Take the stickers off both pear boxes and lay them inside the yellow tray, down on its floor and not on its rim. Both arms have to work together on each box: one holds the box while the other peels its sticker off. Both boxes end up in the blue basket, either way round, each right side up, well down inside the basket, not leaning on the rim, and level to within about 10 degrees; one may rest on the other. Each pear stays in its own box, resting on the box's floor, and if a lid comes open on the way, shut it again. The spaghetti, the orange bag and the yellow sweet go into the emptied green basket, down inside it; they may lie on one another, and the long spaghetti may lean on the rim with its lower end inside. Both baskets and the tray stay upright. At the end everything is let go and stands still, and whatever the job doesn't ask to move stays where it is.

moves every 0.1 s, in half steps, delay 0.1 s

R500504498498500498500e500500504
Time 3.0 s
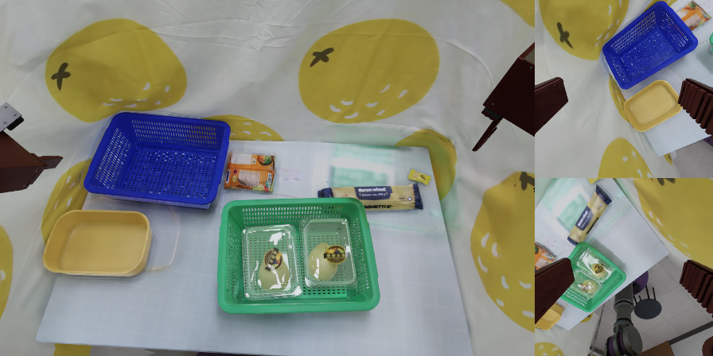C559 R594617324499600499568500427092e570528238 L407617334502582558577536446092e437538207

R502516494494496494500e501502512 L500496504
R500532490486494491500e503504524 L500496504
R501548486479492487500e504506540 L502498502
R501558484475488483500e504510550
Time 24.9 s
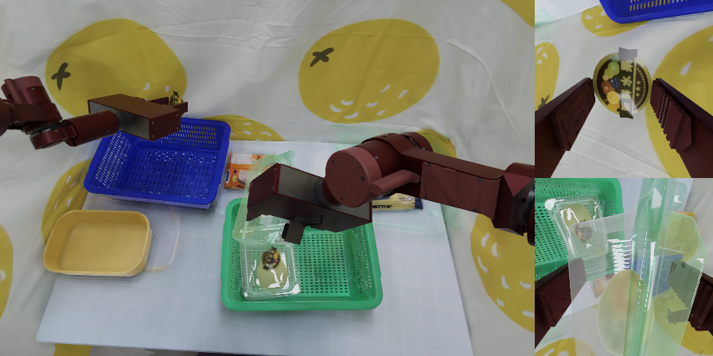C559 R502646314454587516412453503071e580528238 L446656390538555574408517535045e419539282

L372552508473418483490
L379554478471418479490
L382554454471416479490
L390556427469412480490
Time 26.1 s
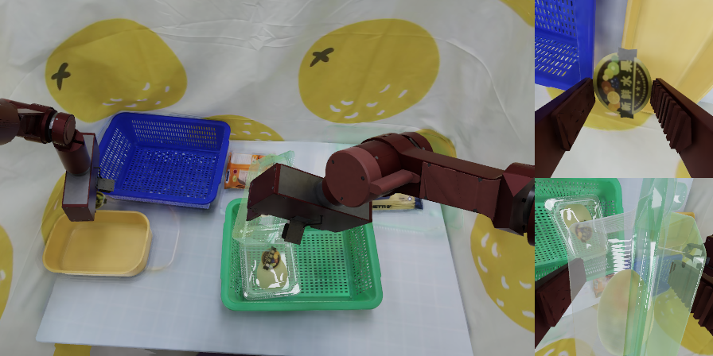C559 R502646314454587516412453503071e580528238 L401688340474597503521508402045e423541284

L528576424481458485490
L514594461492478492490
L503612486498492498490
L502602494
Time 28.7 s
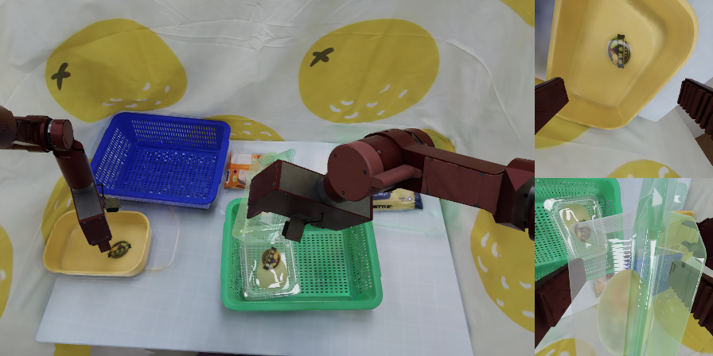C559 R502645316452586513414450509071e581529243 L406692327485598485547494412092e420542287

R489480559451532526490e513518595
R490474575444534535490e514530613
R495470592442532539490e514542625
R502464612444532541490e514554627
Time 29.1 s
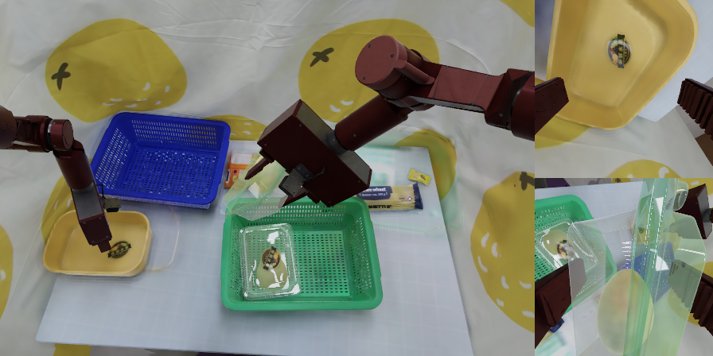C559 R500639329435576497431443545071e583533261 L406692327485598485547494412092e420542287

R508466616452528542490e512562622
R515472607462520540490e509564606
R523478593470512534490e506562590
R520486571479508525490e505552568
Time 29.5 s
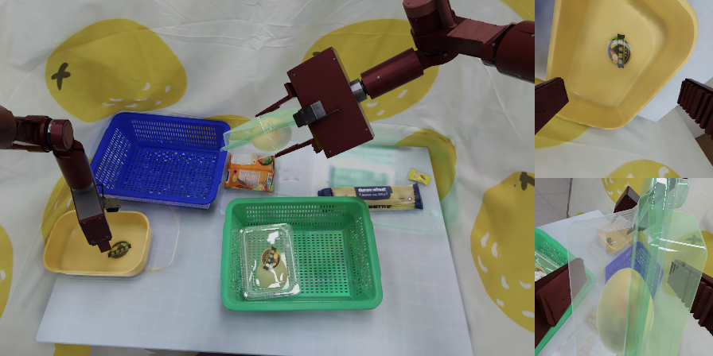C559 R502631352415551489458446573071e585545284 L406692327485598485547494412092e420542287

R514498539489506513490e504530538
R505500514496502504490e503512514
hold
hold
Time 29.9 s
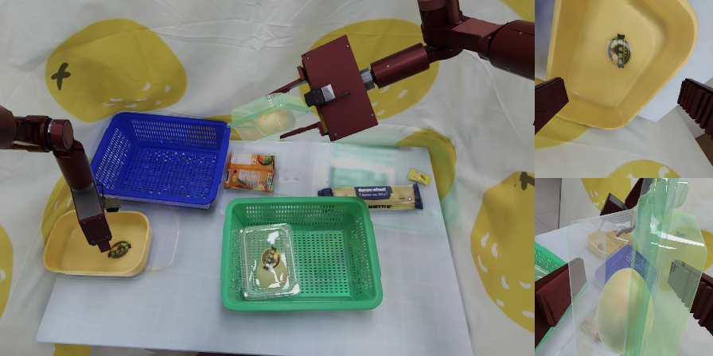C559 R505631360410543488465449579071e586551292 L406692327485598485547494412092e420542286

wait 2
L514486509506502498500
L529472519510502496500
L562444539517504489500
L591420556527508485500
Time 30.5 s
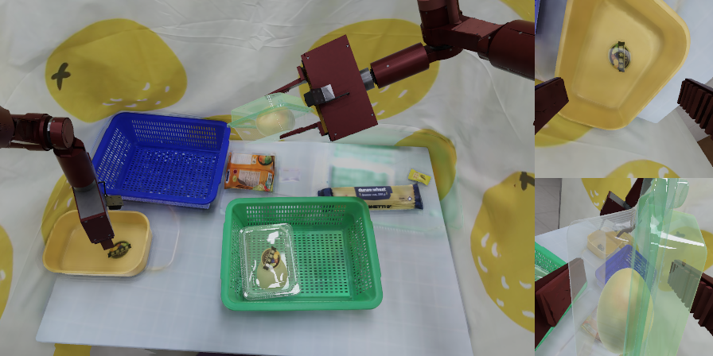C559 R505631360410543488465449579071e586551292 L411689329487599490545497411092e420539282

L597410557531508484500
L597410553529506485500
L605406549531508482500
L610400547533510480500
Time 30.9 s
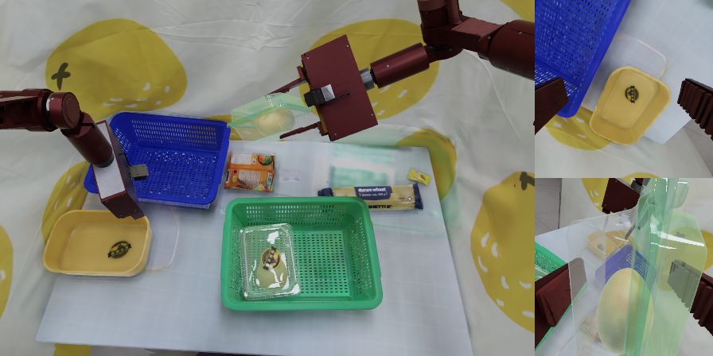C559 R505631360410543488465449579071e586551292 L432671341499599512540511409092e419532267

L608400537533510480500
L605402527531508482500
L605402517531508482500
L609398511533510480500
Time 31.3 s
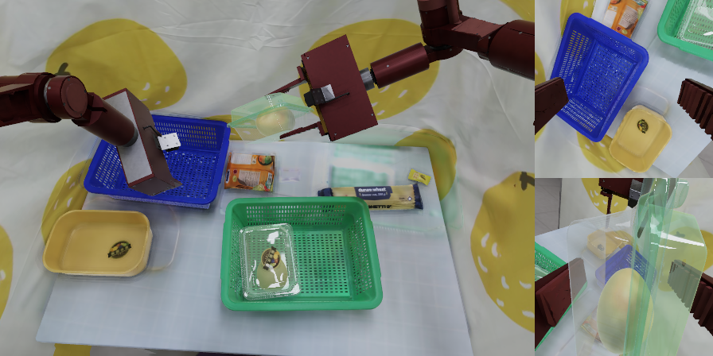C559 R505631360410543488465449579071e586551292 L455650348514593535537528411092e417528251

L604400501531510480500
L598404491529510483500
L599402479529512483500
L599402471529512481500
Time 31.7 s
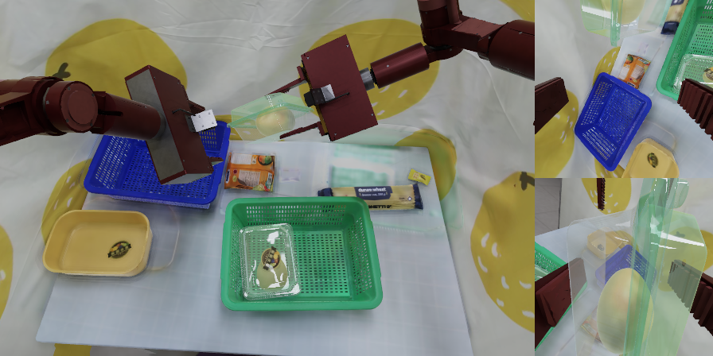C559 R505631360410543488465449579071e586551292 L480626347532577555534545417092e413526237

L569430479521508487500
L543454484514506491500
L520480493506502496500
L506494498
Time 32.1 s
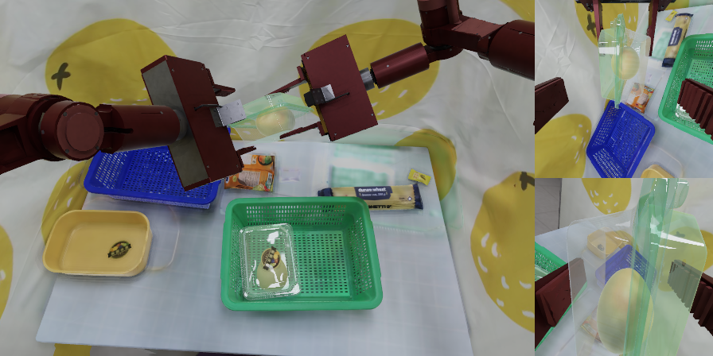C559 R505631360410543488465449579071e586551292 L491615344540568561534551421092e411526230

hold
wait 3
L507512512
L511522521502502502500
L520540537502504504500
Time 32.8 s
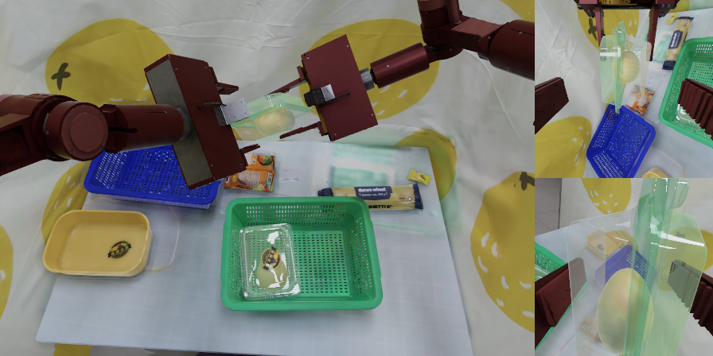C559 R505631360410543488465449579071e586551292 L492616345540567562535552422092e412526232

L529554553502506506500
L531556551500504504500
L526548541
L519536529
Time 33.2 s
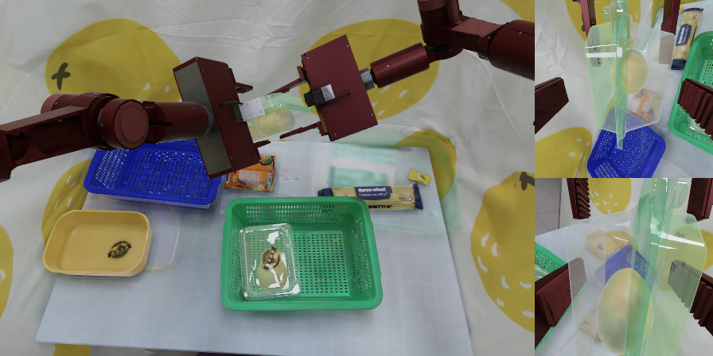C559 R505631360410543488465449579071e586551292 L497625356540568562531554422092e417526246

L511524517
L506512508500502502460
L502504502500502502460
L500500500500500500460
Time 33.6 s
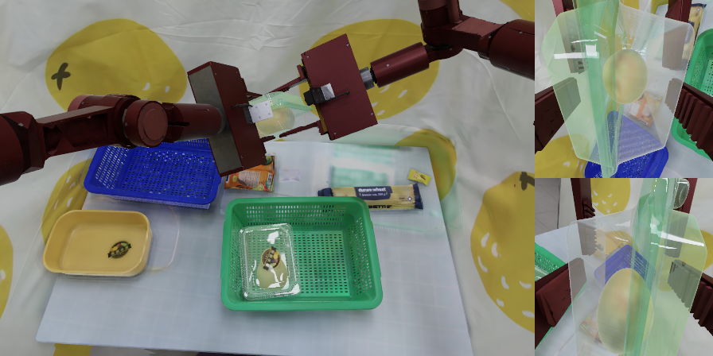C559 R505630360410542488466449579071e586551292 L500630358540568561530553421070e419528253

L500500500500500500460
L500500500502500500460
L500500502502500500460
hold
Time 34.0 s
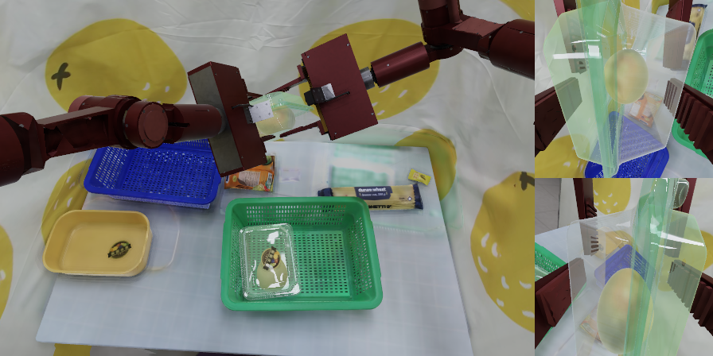C559 R505630360410542488465448578071e586551292 L500630358540568562530554421069e420528253

hold
hold
hold
R500500500500500500522
R500500500500500500522
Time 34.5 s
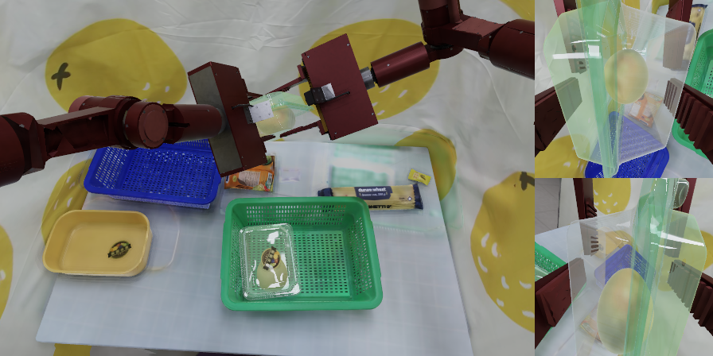C559 R505630360410542488465448578073e586551292 L500630358540568562530554421069e420528253

R500500500500500500516
hold
hold
hold
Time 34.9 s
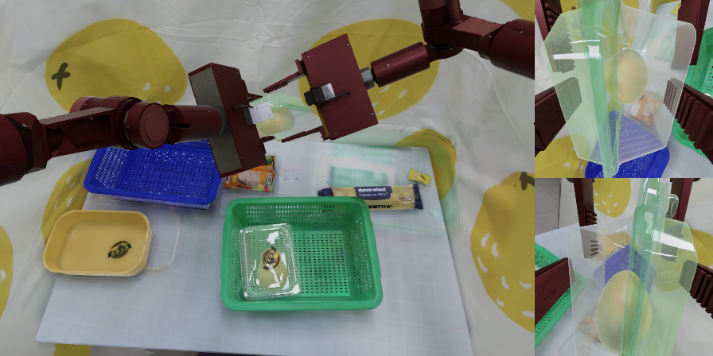C559 R505630360410542488465448578091e586551292 L500631359540568561530554421069e419528254

R506496500 L488506499
R510492501 L478512499
R518490501 L464520500
R524486501e528496497 L452526502
R520486501e530498497 L460524502
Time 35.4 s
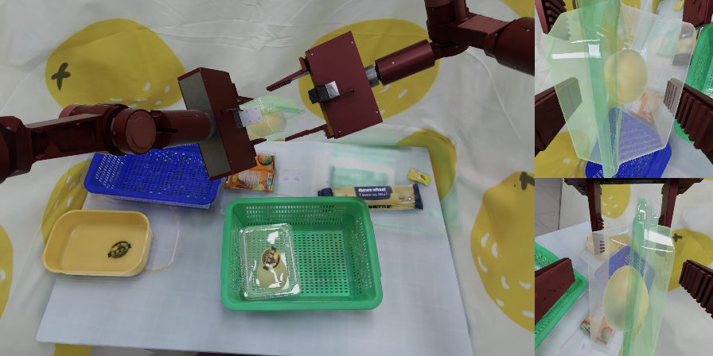C559 R507628360410542488465448578091e588551292 L494633358540568562530554422069e415528256

R514490501 L472518499
R508496500 L486508499
hold
hold
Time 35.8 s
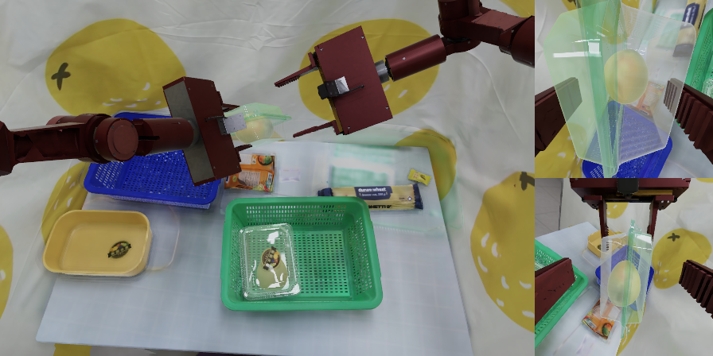C559 R510627360410542488466448578091e591550291 L489637359539568561530554421069e410528260

hold
L475522517502500508490e507504512
L413570554509500530490e526514537
L344616584517502553490e549524560
L312632581515506563490e558534571
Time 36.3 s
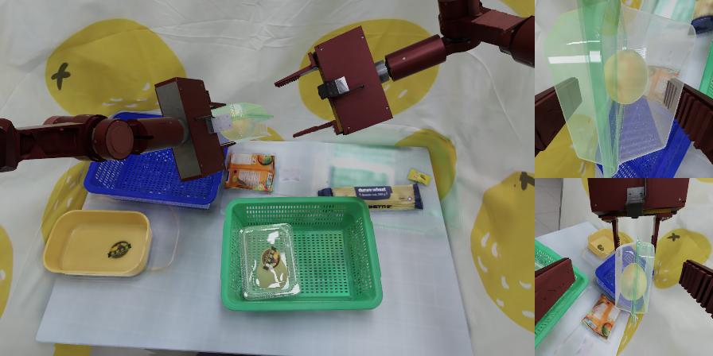C559 R510627360410542488466448578091e591550291 L476646367529569566521562425069e413530264

L325612561511510560490e551536564
L389568532506510540490e532526542
L456528510503506516490e515512517
L494506502
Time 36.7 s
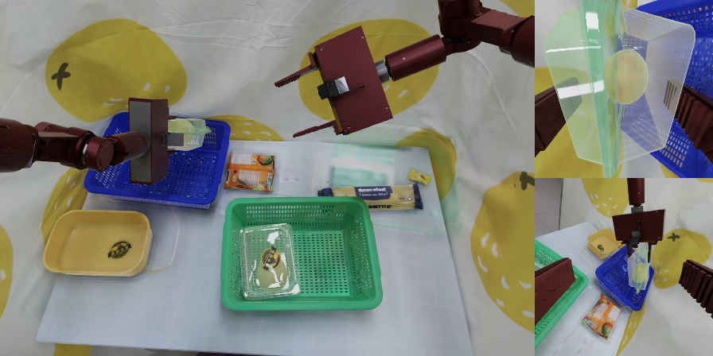C559 R510627360410542488466448578091e591550291 L446666377508572569493570429068e421535275

hold
hold
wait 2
L500512500
L500524502
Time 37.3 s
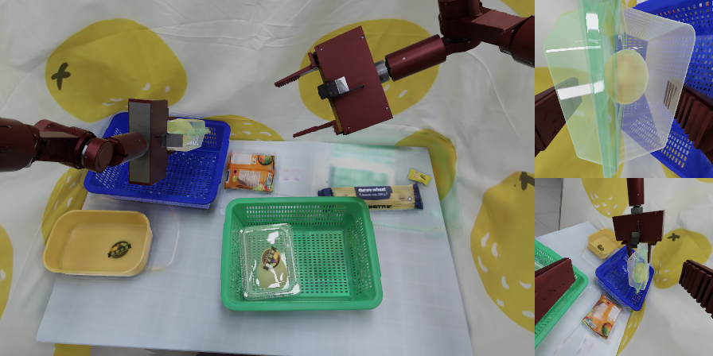C559 R510627360410542488466448578091e591550291 L446666377509571570492570429068e422536277

L500552504
L500576506
L500584508
L502588508
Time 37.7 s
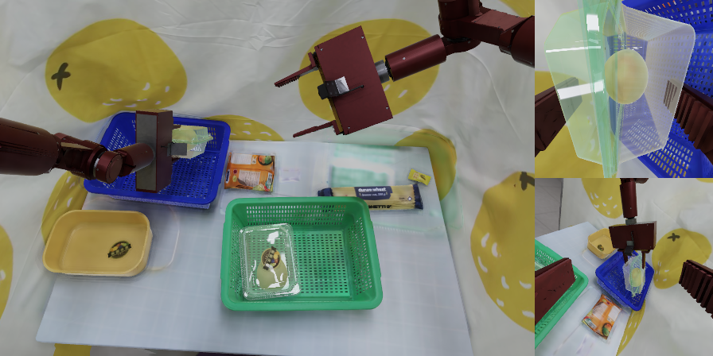C559 R510627360410542488466448578091e591550291 L446677379509571570492571430068e425542285

L502572506
L500558502
L500546502
L500536500
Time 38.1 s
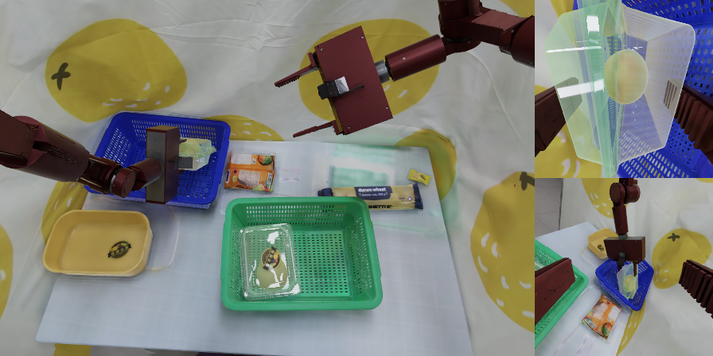C559 R510627360410542488466448578091e591550291 L446692380509571569492570429068e430551296

L500526498
L500516498
L500508498500500502525
L500502500500500502525e488500507
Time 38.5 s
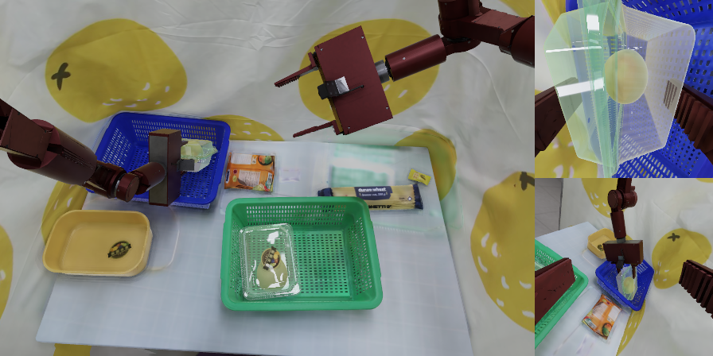C559 R510627360410542488466448578091e591550291 L446694381509570571492571430071e431554299

L500502498498500500518e482498507
L498502498
hold
hold
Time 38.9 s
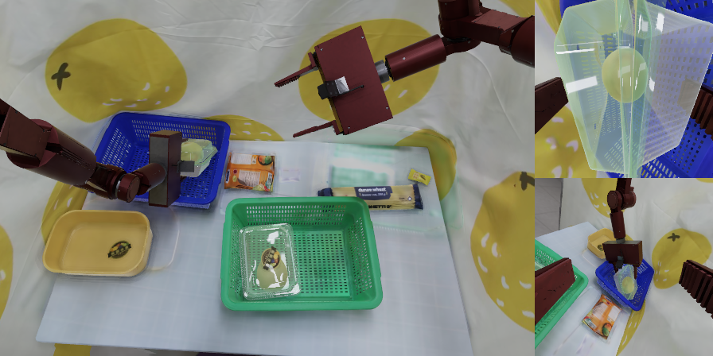C559 R510627360410542488466448578091e591550291 L446695381508571570491570430092e430554299

L500490492
L499478484
L499466486
L500460492498500500500
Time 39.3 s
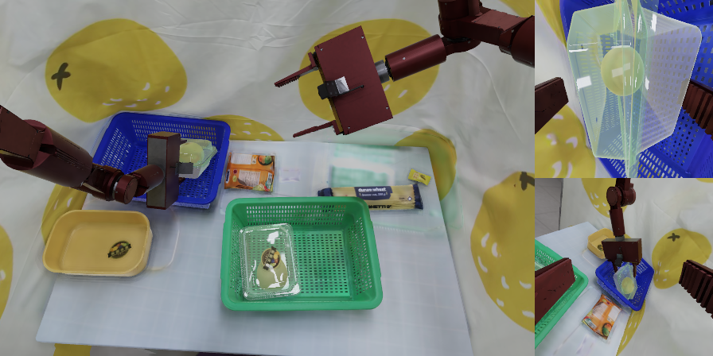C559 R510627360410542488466448578091e591550291 L446693378508572569492570429092e429552297

L498488490486500503500
L497514488478500503500
L498528490478500501500
L500534492478500503500
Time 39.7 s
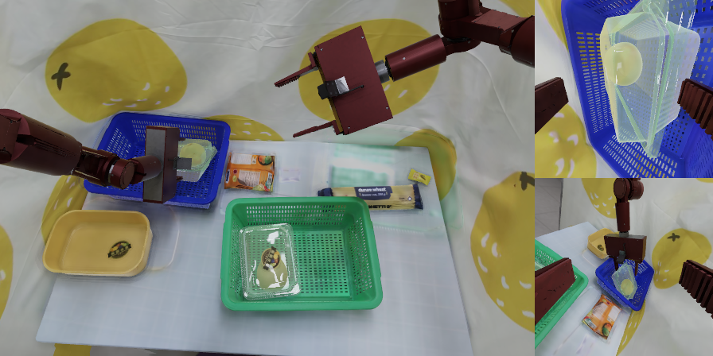C559 R510627360410542488466448578091e591550291 L445692376507580560491560421092e425549295

L500538492478500503500
L500540494478500503500
L498534494480500503500
L500528496484500501500
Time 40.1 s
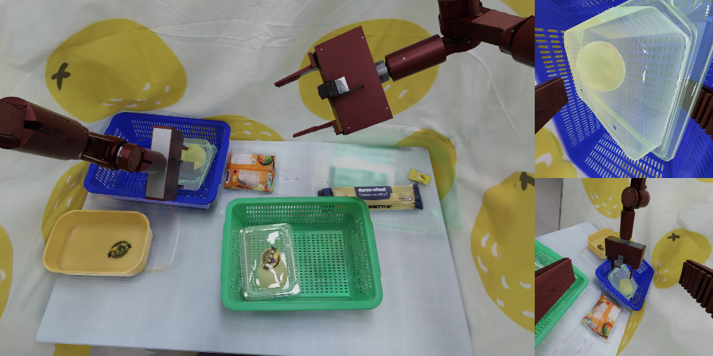C559 R510627360410542488466448578091e591550291 L445699375505588548489548413092e423551299

L499514488488498501500
L497500478490500500500
L497496480484500503500
L497498488476500503500
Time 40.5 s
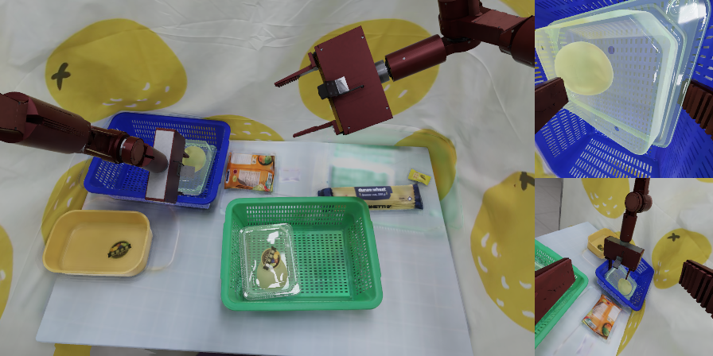C559 R510627360410542488466448578091e591550291 L445703371504592538489538408092e421553302

L500508494470500503500
L500514500468500504500
L500530500478500503500
L502536500488500501500
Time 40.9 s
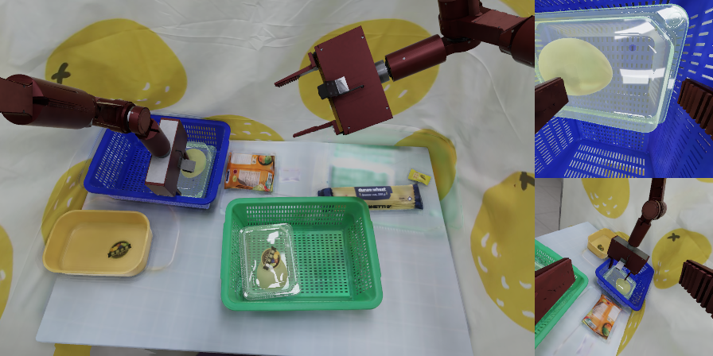C559 R510627360410542488466448578091e591550291 L445704371502598520488520403092e419556305

L500520498494500500500
Le512502499
L500478498e509484484
L500458498504500500500
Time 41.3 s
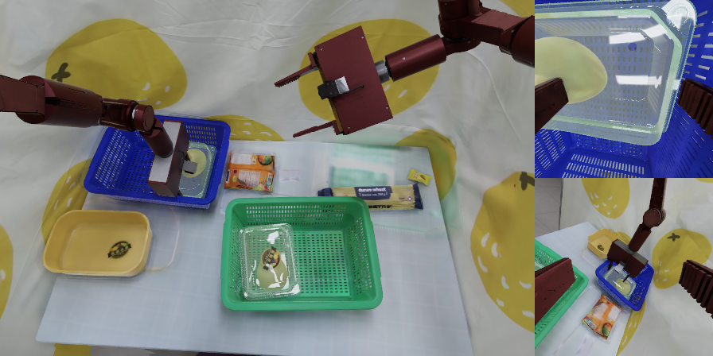C559 R510627360410542488466448578091e591550291 L445707371502599515489515402092e420558307

L500436498508500500500
L500424496510500500500
L500414494508500498500
L500404494
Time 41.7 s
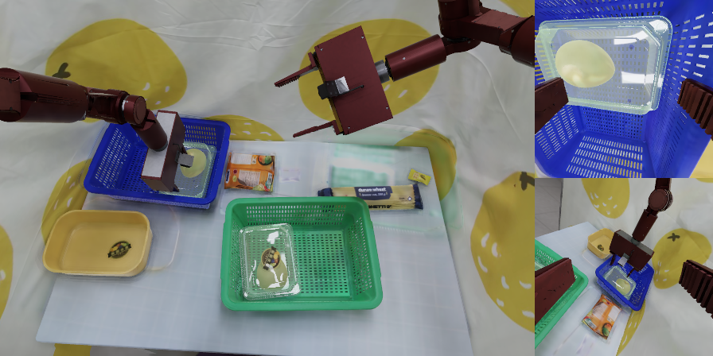C559 R510627360410542488466448578091e591550291 L445694370502598520488520403092e420551299

L498444496
L500486500
hold
hold
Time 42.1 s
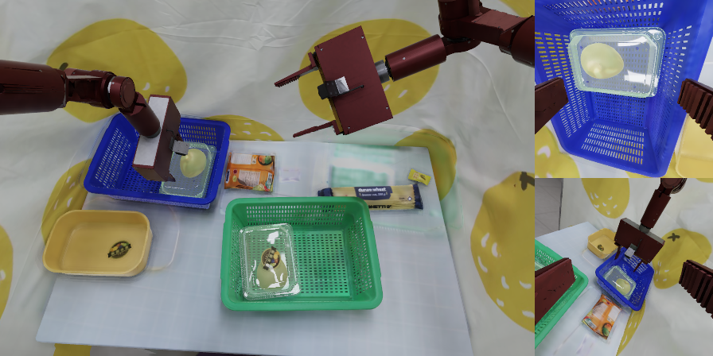C559 R510627360410542488466448578091e591550291 L445683370503598522489522403092e418544292

R500510496502498498500e500502504
R497540486506492494500e500508508
R497576470513484487500e499514514
R498604456519474481500e499518516
R501622442525466479500e497522522
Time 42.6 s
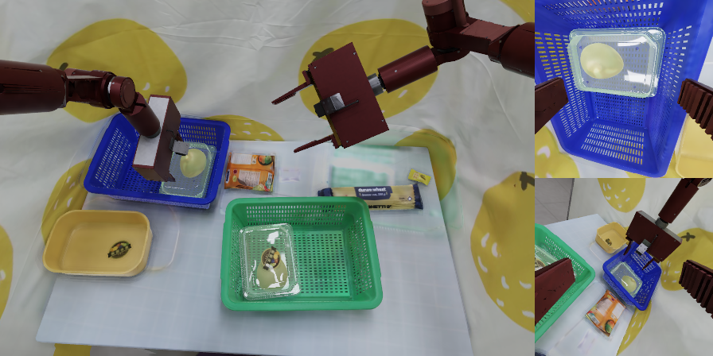C559 R510637356415549484455445570091e591552293 L445683370503598522489522403092e418544292

R503632434529458481500e497524524
R505630430531452480500e497528524
R505622430533450484500e497528524
R503608436533448488500e495526522
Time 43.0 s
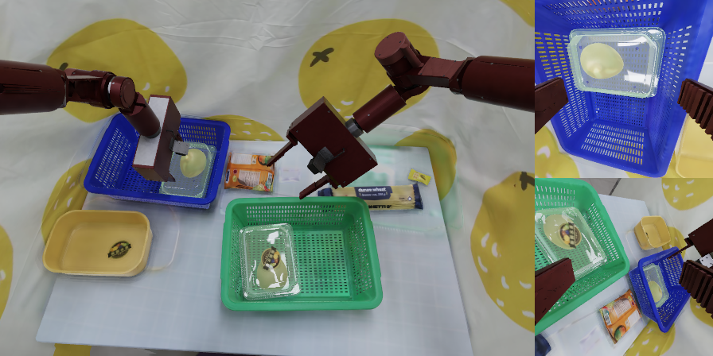C559 R511665342430566472429441538091e591557297 L445683370503598522489522403092e418544292

R503588446532450492500e495524520
R500570456528456497500e497522516
R498550468520466499500e497516512
R497528482510480500500e498510508
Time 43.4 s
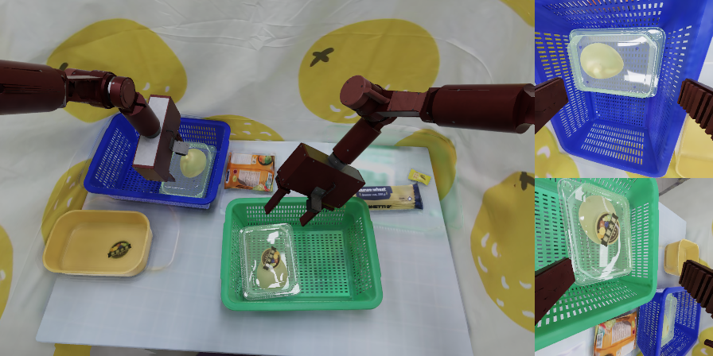C559 R511683331444576467420441498091e590562301 L445683370503598522489522403092e418544292

R498512492504494500500e500504504
hold
hold
hold
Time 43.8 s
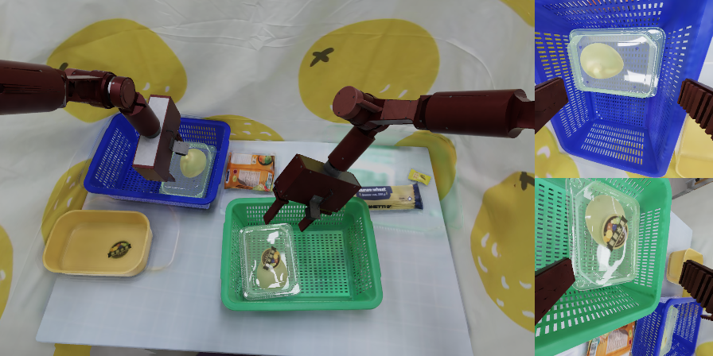C559 R511686329447578466420441491091e590563302 L445683370503598522489522403092e418544292

hold
R502520500
R502540502500502500500
R498558500
R496564498
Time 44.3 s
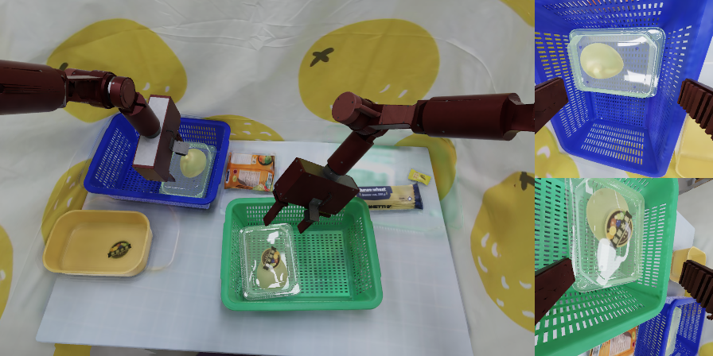C559 R511691330446577467420441492091e590566304 L445683370503598522489522403092e418544292

R498560496
R500556498e509542526
R488544499e505538522
R476534497
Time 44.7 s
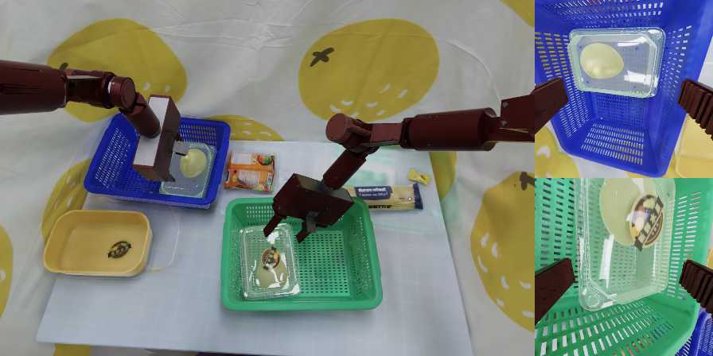C559 R510703329447578466420441492091e589574310 L445683370503598522489522403092e418544292

R488528497500500500483
R502526498500500500483
R502514500500500500460
R500504500500500500460
